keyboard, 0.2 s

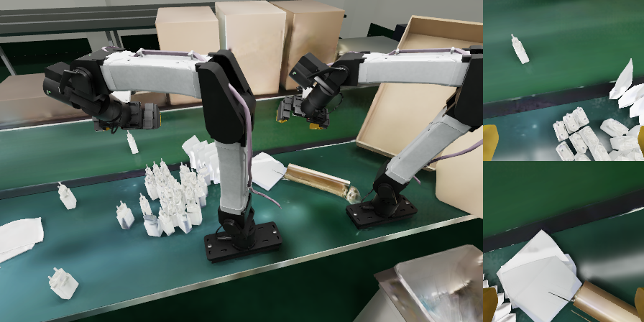R 177 420 686, -21 84 49, 97 24 2, 93. L -284 350 575, -4 68 73, 100 -1 7, 94. Camera 613, 0 65 76, 100 0 0

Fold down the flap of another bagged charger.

R> a21 f5 s13 k1 q7 l3
